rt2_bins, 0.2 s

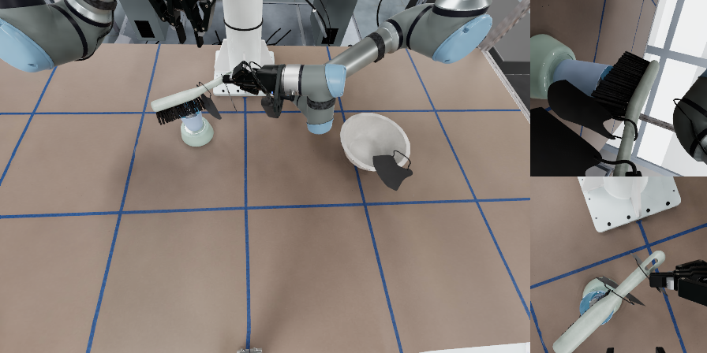R 309 -116 372, 0 0 -100, 34 94 0, 39. L 272 -51 226, -31 -92 -26, 21 -33 92, 4. Camera 803 5 703, -41 7 -91, 6 100 5

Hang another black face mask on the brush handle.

0 128 128 128 128 128 128 140 128 128 128 128 128 128 250
